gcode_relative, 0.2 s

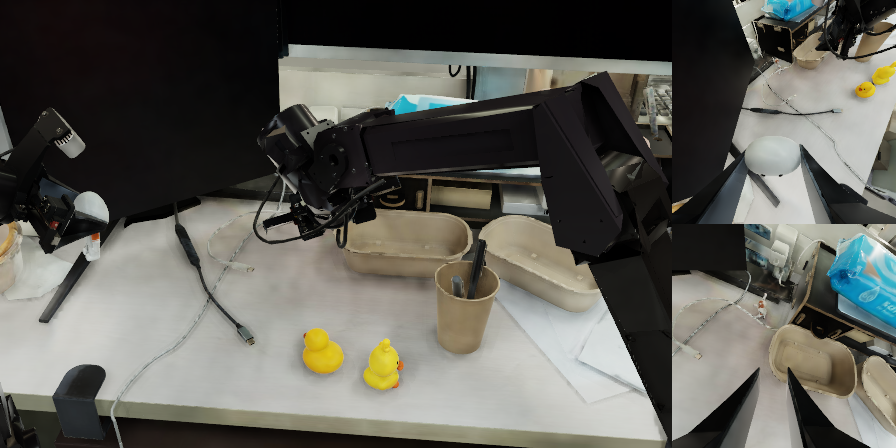R 433 50 109, 74 -4 -67, 20 -94 27, 25. L 354 344 152, 55 -60 -58, -78 -62 -10, 54. Camera -342 14 610, 83 4 -55, 5 -100 0

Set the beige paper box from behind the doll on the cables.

T1 G91 G1 X3.1 Y3.8 Z-2.0 A0.0 B0.0 C0.0 S24.3
T2 G91 G1 X0.6 Y4.0 Z1.6 A-1.8 B0.4 C1.8 S14.3
